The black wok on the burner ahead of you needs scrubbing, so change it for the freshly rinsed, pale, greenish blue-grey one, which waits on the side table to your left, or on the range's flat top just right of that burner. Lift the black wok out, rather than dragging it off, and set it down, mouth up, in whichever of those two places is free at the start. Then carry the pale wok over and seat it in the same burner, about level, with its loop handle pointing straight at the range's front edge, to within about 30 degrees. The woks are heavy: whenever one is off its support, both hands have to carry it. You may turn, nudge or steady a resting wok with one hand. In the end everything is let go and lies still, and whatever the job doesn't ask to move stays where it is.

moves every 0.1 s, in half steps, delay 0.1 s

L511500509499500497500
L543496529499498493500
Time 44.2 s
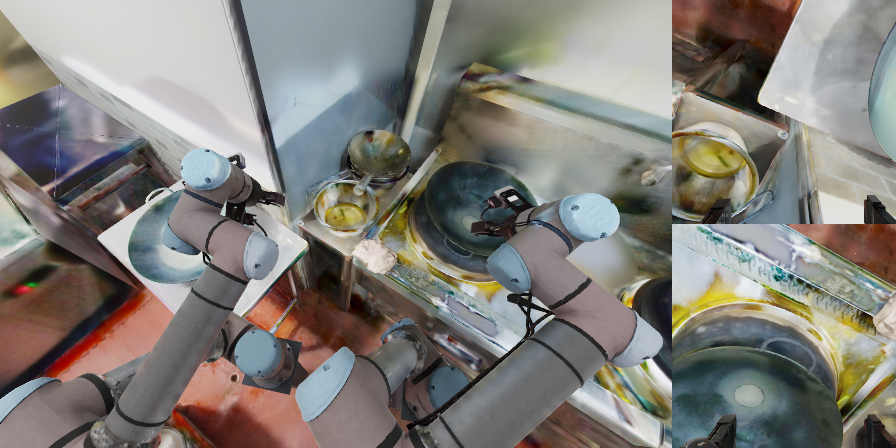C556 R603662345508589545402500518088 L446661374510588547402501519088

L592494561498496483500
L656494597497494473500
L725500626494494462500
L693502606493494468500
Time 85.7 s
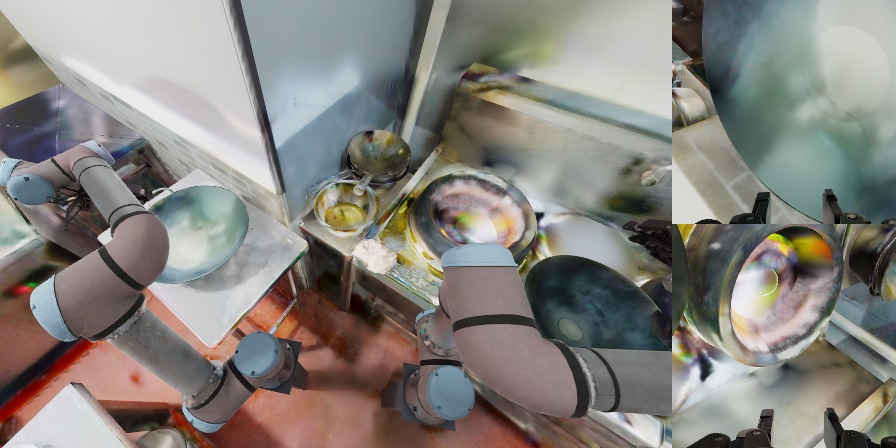C556 R680646338498557582436436543038 L331690401564569533424564514038

L317614454507490499500
L325616448507490499500
L347606446507490499500
L383584455505492498500
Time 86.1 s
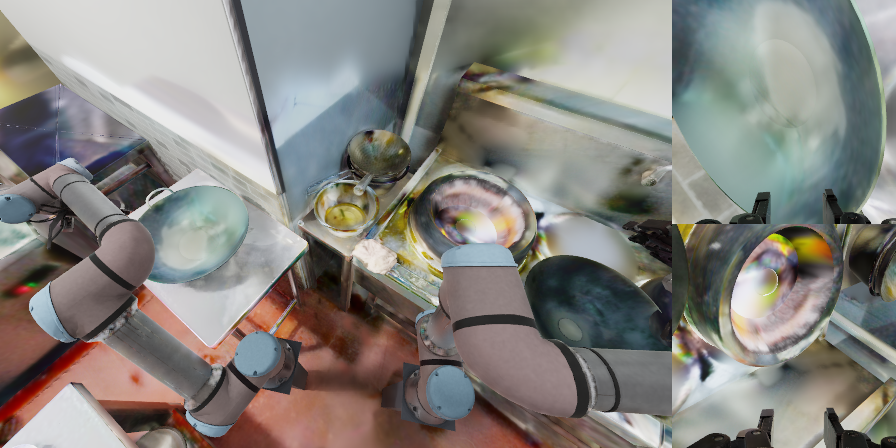C556 R680646338498557582436436543038 L308704396563568538424563512038

L424556469504496500500
L455534482
L477518492
L488510498
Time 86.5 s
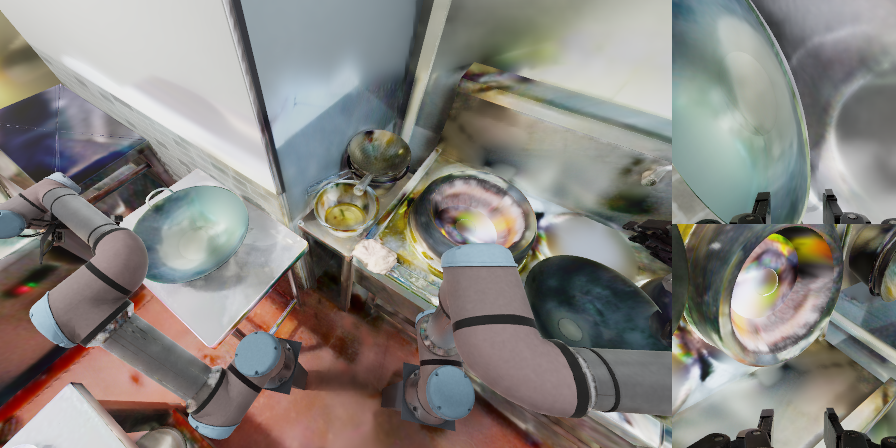C556 R680646338498557582436436543038 L297712392562567541424563512038

L494504499
L497502501
hold
hold
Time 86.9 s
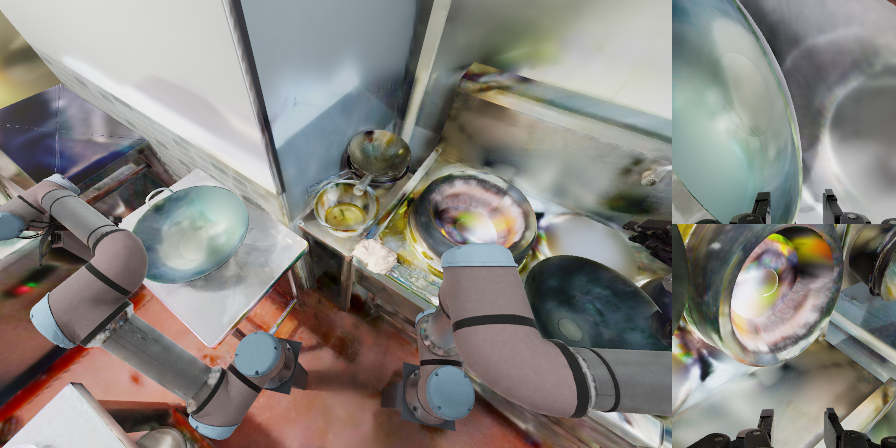C556 R680646338498557582436436543038 L296713391562567541423563512038

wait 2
L509506508
L516512516
L524516523
L527516525
L529522521
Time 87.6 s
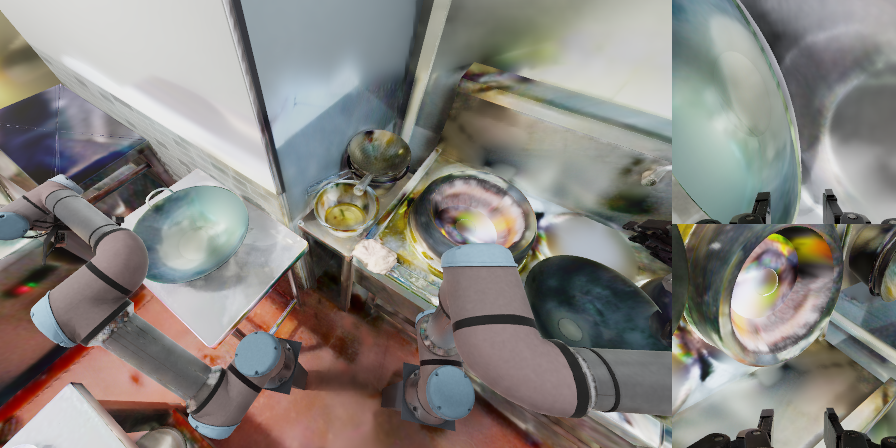C556 R680646338498557582436436543038 L298715393562567541423563512038

L530526517
L527528513
L526528510
L526528508
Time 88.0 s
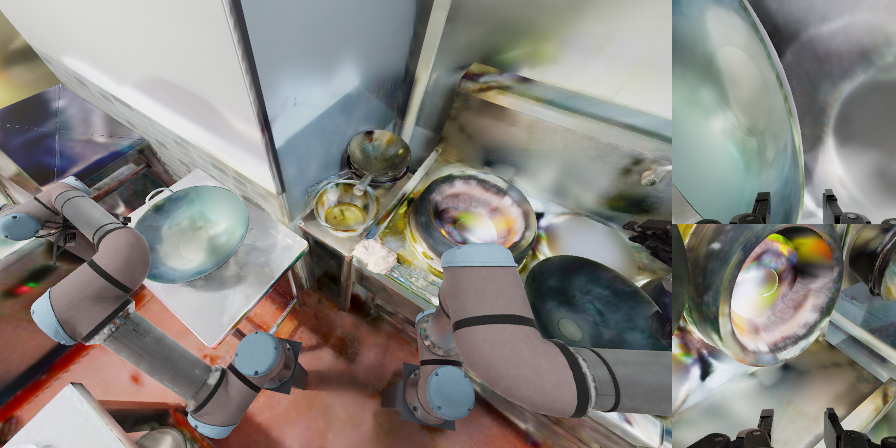C556 R680646338498557582436436543038 L301718395562567541423563512038

L526528508
L524526507
L522524506
L519520506
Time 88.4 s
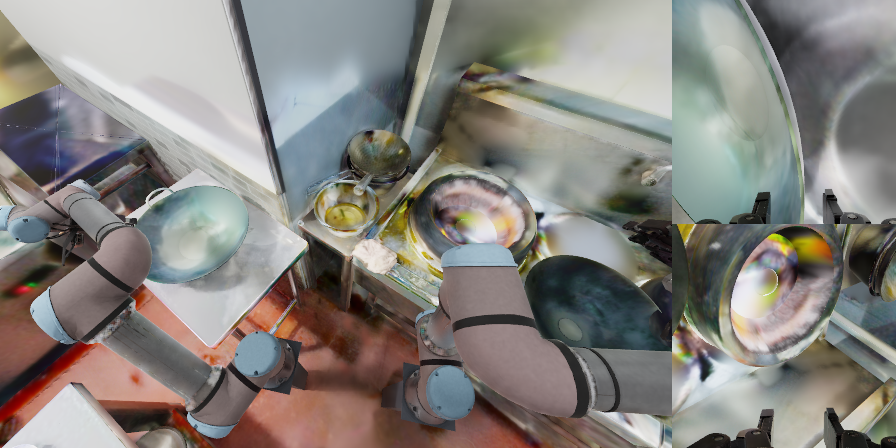C556 R680646338498557582436436543038 L304722396562567541423563512038

L518518505
L516516504
L514514503
L514512503
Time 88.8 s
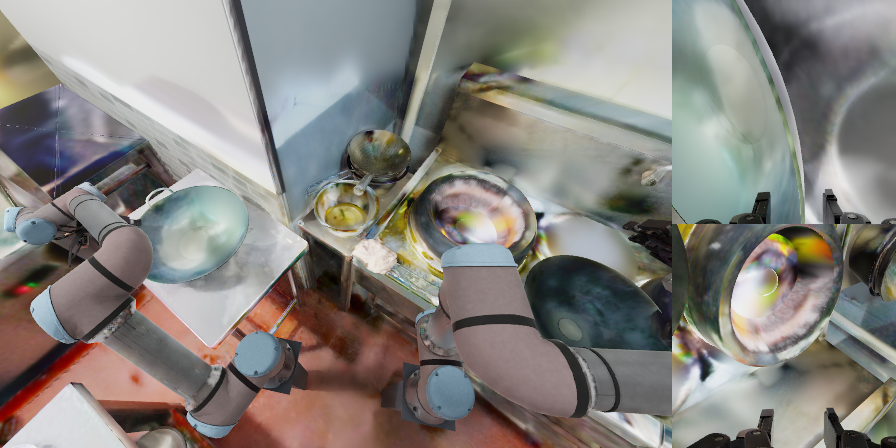C556 R680646338498557582436436543038 L306724396562567541423563512038

L512510502
L511510504
L510508503
L510506503
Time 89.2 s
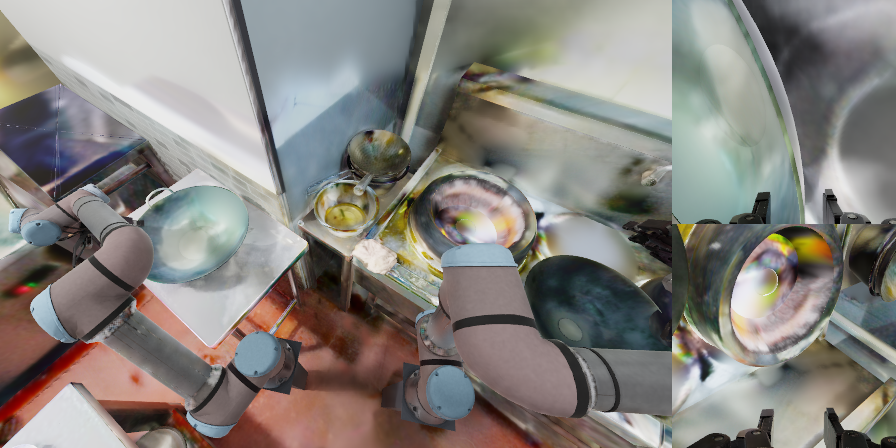C556 R680646338498557582436436543038 L307726397562567541423563512038

L508506502
L508504502
L508504502
L506504501
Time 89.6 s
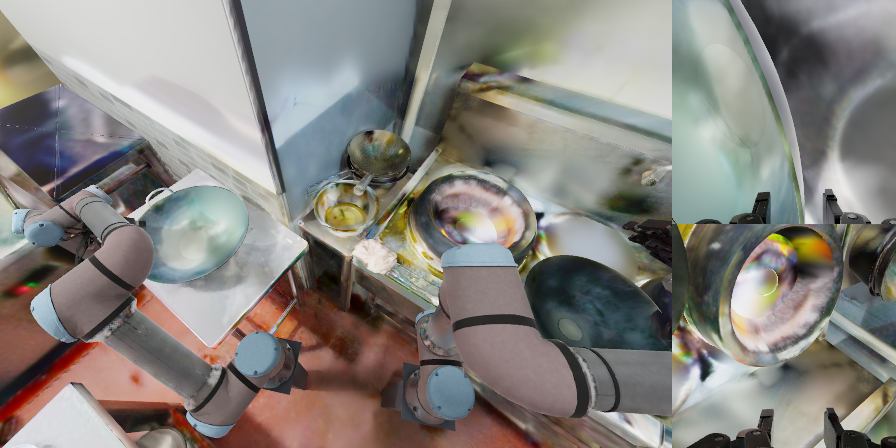C556 R680646338498557582436436543038 L308728397562567541423563512038

L506504501
L506502501
L506502501
L506502501
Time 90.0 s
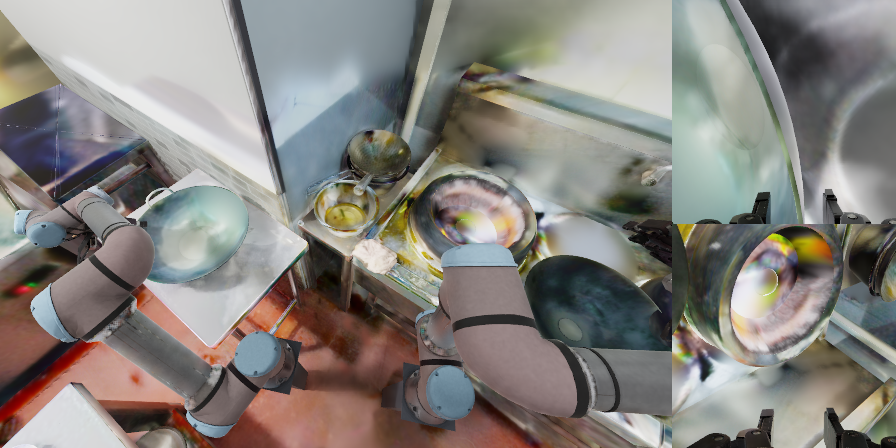C556 R680646338498557582436436543038 L308728397562567541423563512038

L506502501500500500462
L506502501500500500462
L505502503500500500462
L505500503
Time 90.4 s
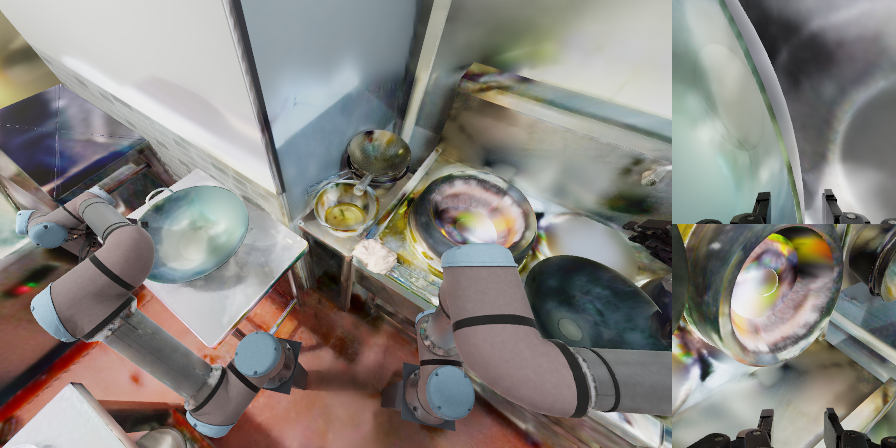C556 R680646338498557582436436543038 L309729397562567541423563512030

L505500503500500500478
L503500502500500500494
L504500500500500500495
L504500500500500500495
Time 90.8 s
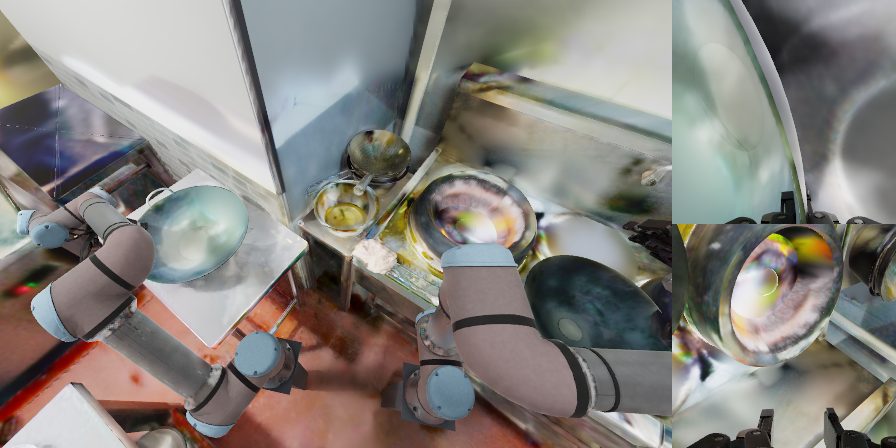C556 R680646338498557582436436543038 L309729397562567541423563512006

hold
hold
hold
hold
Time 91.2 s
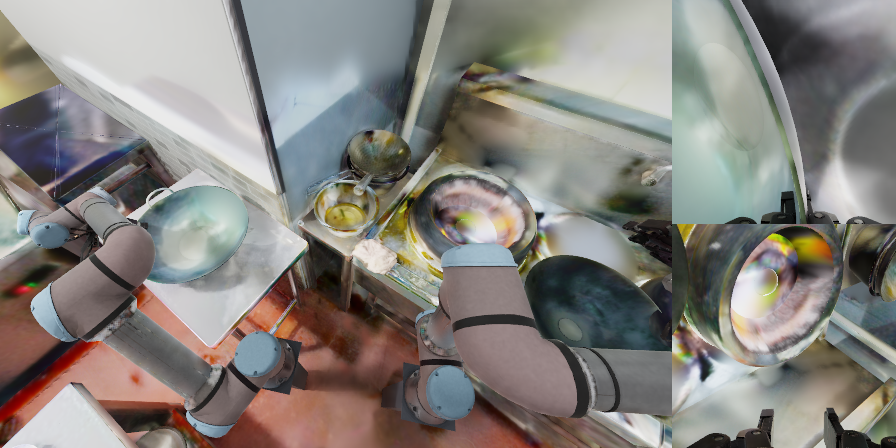C556 R680646338498557582436436543038 L309729397562567541423563512006

L501500489500492500495
L499500477500486500495
L499498465500480500495
L497498457501474498495
L497498457500476500495
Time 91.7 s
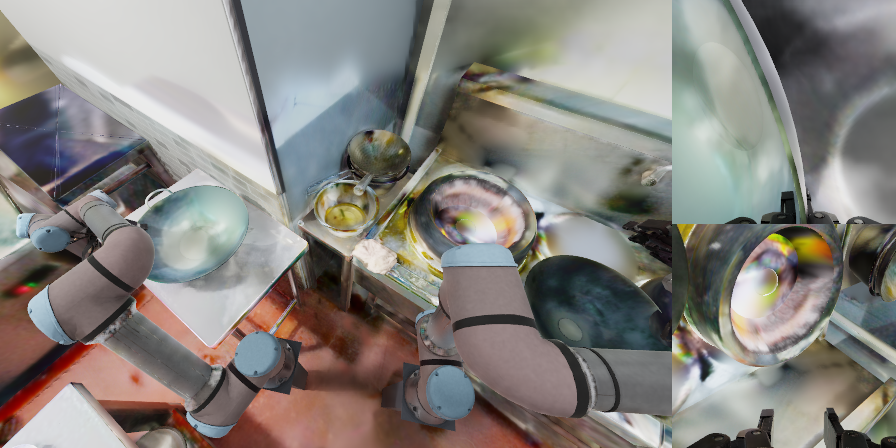C556 R680646338498557582436436543038 L309730396560567544423563508006

L498498455500474500495
L499498453500474500495
L500498452500472500495
L501498450500472500495
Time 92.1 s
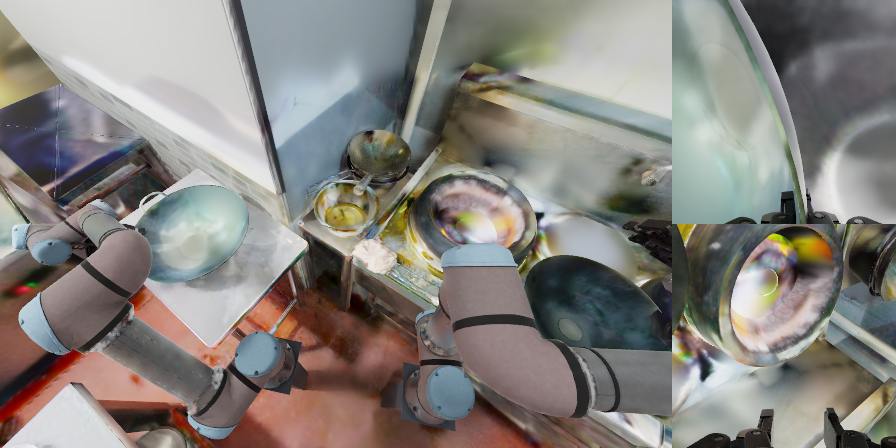C556 R680646338498557582436436543038 L309730390555567550422563500006

L501498453500474500495
L504498452500474500495
L506498453500472500495
L509498452500472500495
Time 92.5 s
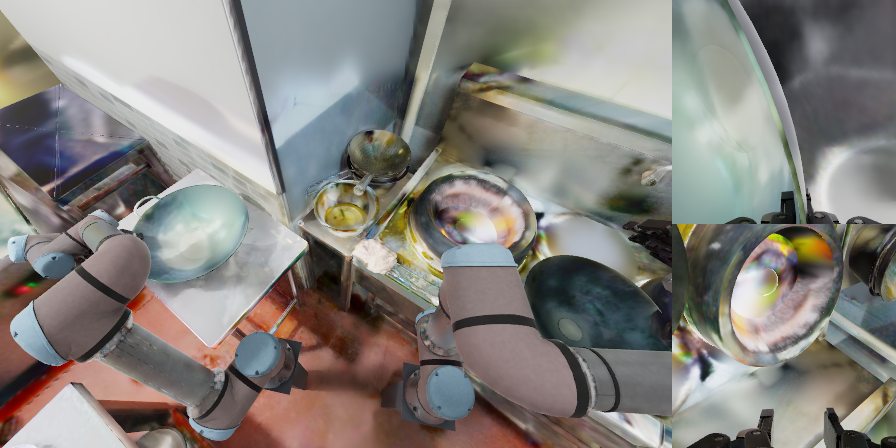C556 R680646338498557582436436543038 L309730385549567556423563491006

L510498450501472498495
L510498453501472498495
L512498454501472498495
L514496455500472500495
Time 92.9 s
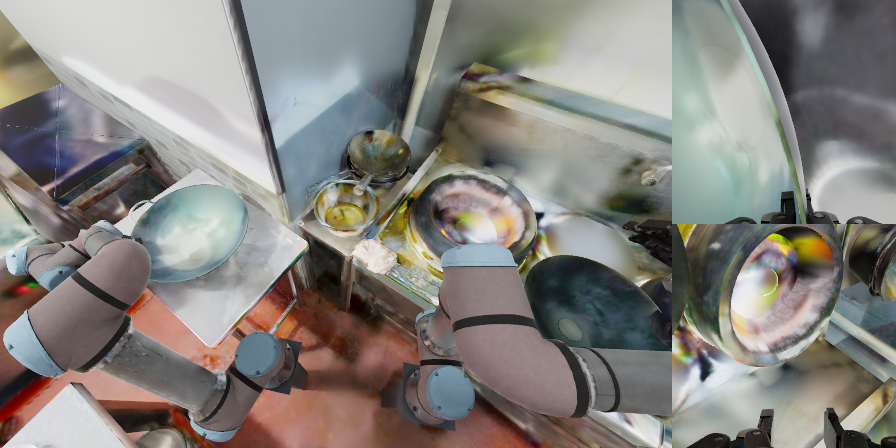C556 R680646338498557582436436543038 L310730379542567561424563482006

L515496453500472500495
L515496453500472500495
L516496456500474500495
L517498454500474500494
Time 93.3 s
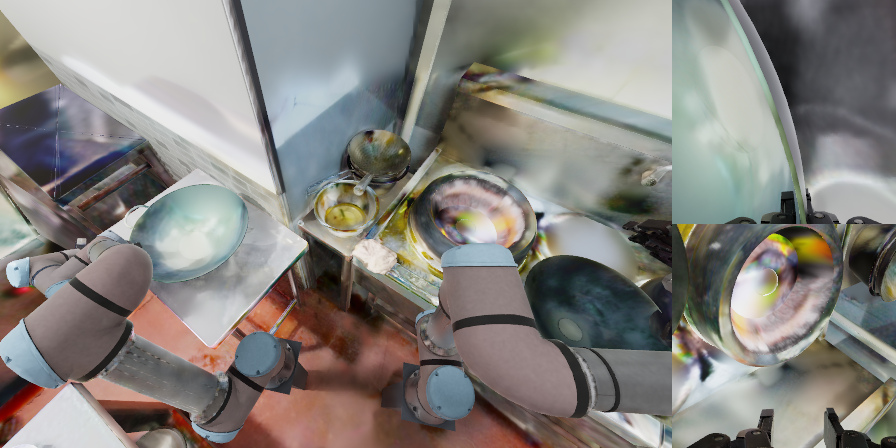C556 R680646338498557582436436543038 L311729374534567566427563474006

L518498455500474500494
L521498454500472500494
L523498455500472500494
L522498457500472500494
